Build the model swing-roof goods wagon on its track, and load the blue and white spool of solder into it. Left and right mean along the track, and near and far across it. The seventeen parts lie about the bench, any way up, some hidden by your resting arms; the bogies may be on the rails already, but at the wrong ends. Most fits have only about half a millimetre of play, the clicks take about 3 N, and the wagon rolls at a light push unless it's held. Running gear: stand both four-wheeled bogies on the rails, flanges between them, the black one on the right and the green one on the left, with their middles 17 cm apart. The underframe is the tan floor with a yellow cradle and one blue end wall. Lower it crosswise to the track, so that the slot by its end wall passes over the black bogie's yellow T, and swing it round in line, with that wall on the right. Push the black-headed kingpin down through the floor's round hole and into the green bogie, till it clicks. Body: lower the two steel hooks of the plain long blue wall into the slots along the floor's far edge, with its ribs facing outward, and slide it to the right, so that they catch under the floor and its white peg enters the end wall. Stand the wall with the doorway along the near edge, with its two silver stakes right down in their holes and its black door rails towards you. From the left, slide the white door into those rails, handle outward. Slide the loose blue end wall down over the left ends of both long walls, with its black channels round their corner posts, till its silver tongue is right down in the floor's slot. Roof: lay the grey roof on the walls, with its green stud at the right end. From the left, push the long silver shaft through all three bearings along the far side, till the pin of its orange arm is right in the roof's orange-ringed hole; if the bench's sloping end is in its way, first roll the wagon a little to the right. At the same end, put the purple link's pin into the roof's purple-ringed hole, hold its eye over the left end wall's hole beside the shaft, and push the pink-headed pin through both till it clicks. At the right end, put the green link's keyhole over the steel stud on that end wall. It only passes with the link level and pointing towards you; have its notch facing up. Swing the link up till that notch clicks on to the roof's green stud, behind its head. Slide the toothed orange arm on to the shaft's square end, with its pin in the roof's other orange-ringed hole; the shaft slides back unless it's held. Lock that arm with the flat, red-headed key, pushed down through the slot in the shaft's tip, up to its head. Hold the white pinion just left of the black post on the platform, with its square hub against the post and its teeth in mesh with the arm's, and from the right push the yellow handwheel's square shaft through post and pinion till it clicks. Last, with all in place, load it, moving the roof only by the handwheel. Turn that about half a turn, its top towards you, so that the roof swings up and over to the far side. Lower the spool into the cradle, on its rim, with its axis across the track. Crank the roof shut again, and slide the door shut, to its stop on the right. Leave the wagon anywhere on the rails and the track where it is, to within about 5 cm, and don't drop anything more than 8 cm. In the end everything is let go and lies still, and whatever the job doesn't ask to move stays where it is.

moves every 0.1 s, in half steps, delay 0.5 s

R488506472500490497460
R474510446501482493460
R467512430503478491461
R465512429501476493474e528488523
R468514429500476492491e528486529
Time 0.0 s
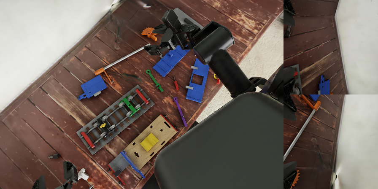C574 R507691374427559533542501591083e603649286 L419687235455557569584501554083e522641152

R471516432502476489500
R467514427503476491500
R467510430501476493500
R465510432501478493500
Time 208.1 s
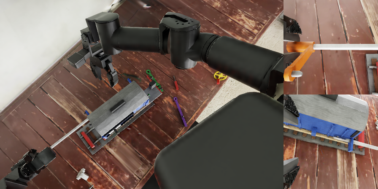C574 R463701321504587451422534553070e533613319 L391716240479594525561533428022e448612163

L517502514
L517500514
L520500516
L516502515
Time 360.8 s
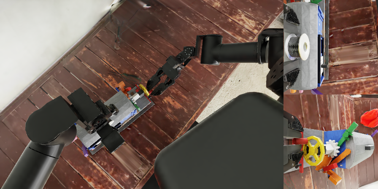C574 R513714316435551444435500576014e612628323 L469678275500600500424500434055e439602199

R493510507
R489512512
R489510514
R486508517
R485506519
R485502519
R485500519
R482496519
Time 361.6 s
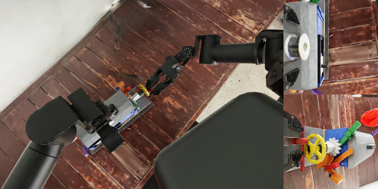C574 R512715317435551443434500576014e610629322 L469678275500600500424500434055e439602199

R482494519
R484490517
R484488517
R485484516
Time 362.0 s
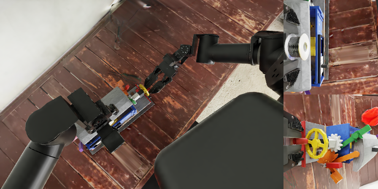C574 R510716320435551443434501576014e607630323 L469678275500600500424500434055e439602199

R485482516
R488480513
R490482510
R493482507
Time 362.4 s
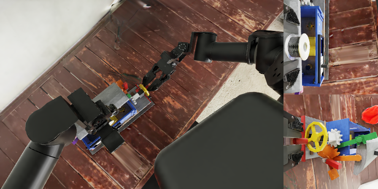C574 R508716322435551444435501576014e605631323 L469678275500600500424500434055e439602199

R496484504
R496482504
R497482503
R500482500
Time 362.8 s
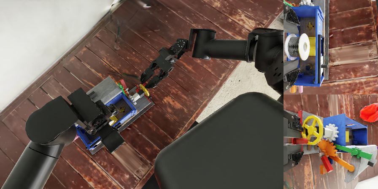C574 R505712325435551444435500576014e605630324 L469678275500600500424500434055e439602199

R500482500
R503482497
R504482496
R501490499
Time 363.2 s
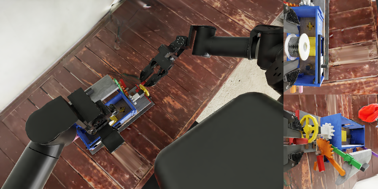C574 R505708325435551443435500576014e606628326 L469678275500600500424500434055e439602199

hold
hold
hold
hold
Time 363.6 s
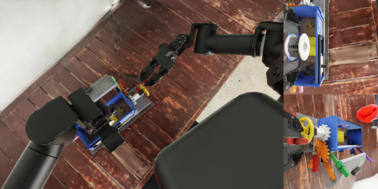C574 R506705324435551444435500576014e609626327 L469678275500600500424500434055e439602199

L492516509
L485530519
L484536520
L486536517
L486534515
L486530515
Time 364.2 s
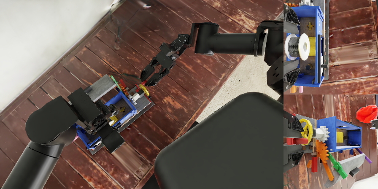C574 R506705324435551444435500576014e610625327 L468679276501600500424501435055e439602200

L489528514499502501490
L490526513
L497516506
L499516501
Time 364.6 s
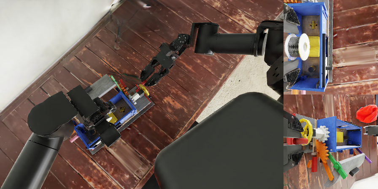C574 R506705325435551444435500576014e610625327 L465686280500600500425500434055e440604203

L500518503
L499518501
L500516500
L500516500
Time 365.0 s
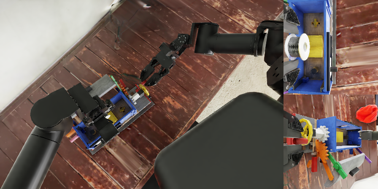C574 R506705325435551444435500576014e610625327 L463690282500600500424500435055e441605206

L503516500
L503514500
L501512499
L501508499
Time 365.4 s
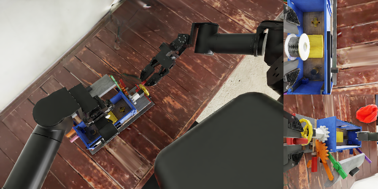C574 R506705325435551444435500576014e610625327 L462693283500600500424500435055e442606207

L501504499
L503504500
hold
hold
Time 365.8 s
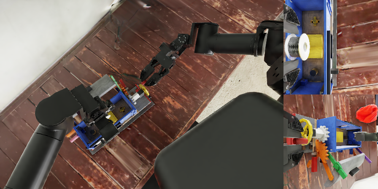C574 R506705325435551444435500576014e610625327 L462695283500600500424500435055e442606208

hold
hold
L500524500
L500548503
L503558497
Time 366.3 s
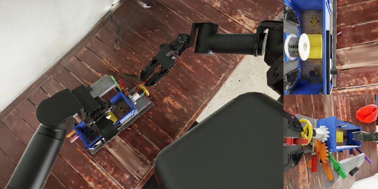C574 R506705325435551444435500576014e610625327 L462695283500600500424500435055e443607208

L503552497
L500544497
L500524497
L500520497
L500520500
L501522499
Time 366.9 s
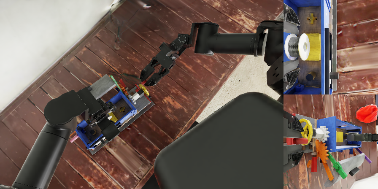C574 R506705325435551444435500576014e610625327 L462705283500600500424500435055e445610210

L500518500
L500514500
L500512500
L501514499
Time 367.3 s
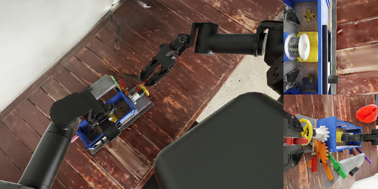C574 R506705325435551444435500576014e610625327 L462710283500600500424500435055e446612211

L501514499
L501510499
hold
hold
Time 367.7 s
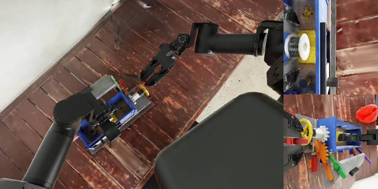C574 R506705325435551444435500576014e610625327 L462714283500600500424500435055e447613212

hold
hold
L500500500500500497519
L500500500500500497519
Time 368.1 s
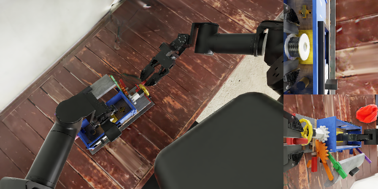C574 R506705325435551444435500576014e610625327 L463715283500600500424500435055e448614212

L499500501500500500517
L499498501500500500508
hold
hold
hold
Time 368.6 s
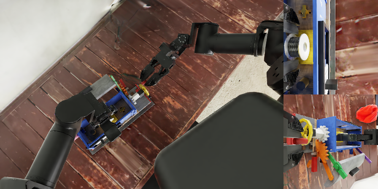C574 R506705325435551444435500576014e610625327 L463716283501600499424500435064e448614212

hold
R497506503 L500470500
R495510506 L500440500
R496510504 L497446506
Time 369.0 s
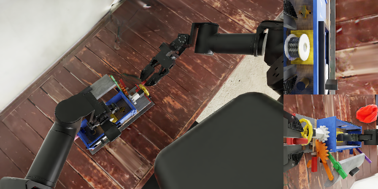C574 R506705325435551444435500576014e609625327 L463715283501600500424500435072e447613212

R499510501 L497446497506500503460
R500514500 L502438483507500507460
R500516500 L501432482510500507461
R501518499 L504434476512500508478
R503520497 L501434470513500510491
R504518496 L503444470513500510500
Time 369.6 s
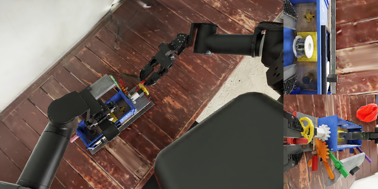C574 R505706326434551444435500576014e608626326 L463705282500600500424500435067e444610208

R505520494 L502464458519500515500e499502417
R507522493 L505478439523500519500
R507518493 L511494447514500511500
R508518491 L511504456513500510500
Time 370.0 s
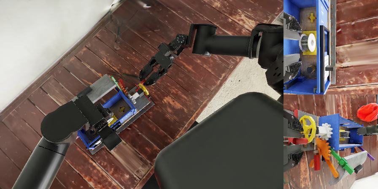C574 R504708326434550444435500576014e606628326 L463692277494600507424500435028e441607196

R510520490 L507512452519500515500
R512524487 L511530444515500514500
R515524484 L513542454510500510500
R518524481 L510544469509500505500
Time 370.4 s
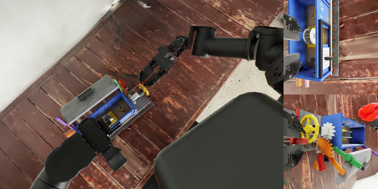C574 R504711326434550444435500576014e605629325 L463686268483596520424500435028e441606179

R521524478 L510544471506500503500
R523520475 L508538477503500503500
R526520472 L505536480503500503500
R526518469 L504532484504500504500
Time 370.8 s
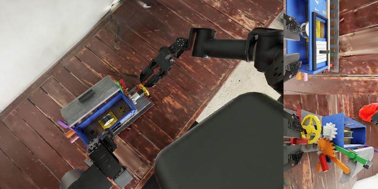C574 R505712325434550444435499576014e604630324 L462690260472591531424500435028e444607168

R529516467498496496490 L504530481
R530512465497496494490 L505528483501500501500
R527506468497494497490 L501524487503500503500e514512485
R520504472497494497490 L502518489
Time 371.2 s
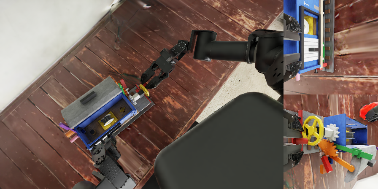C574 R506714324433550445436498577014e606630323 L464698256470589536424501435028e447609163

R513498477 L501508493
R512492478
R511492480
R508490480
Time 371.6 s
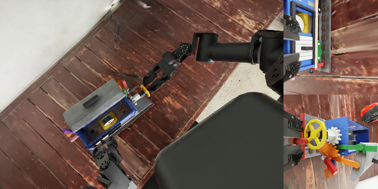C574 R510715321434551445436500577014e608630323 L464703254468587538424500435028e449611161

R507486481
R507486481
R504490487
R500494492
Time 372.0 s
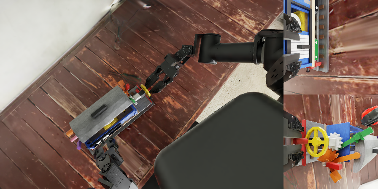C574 R512715319435551445436501577014e611628323 L464704253468587537424500435028e450612160

R498496496
R498496496
R498496496
R498496496
